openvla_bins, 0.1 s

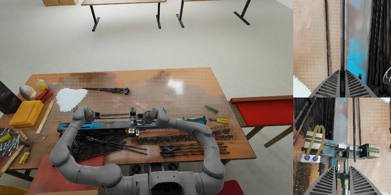R -49 197 1253, -38 30 88, -6 -95 30, 28. L -480 192 1310, -13 30 95, 3 95 -30, 8. Camera 1295, -2 -65 -76

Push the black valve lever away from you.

135 133 128 126 125 129 63 117 129 128 128 128 128 0
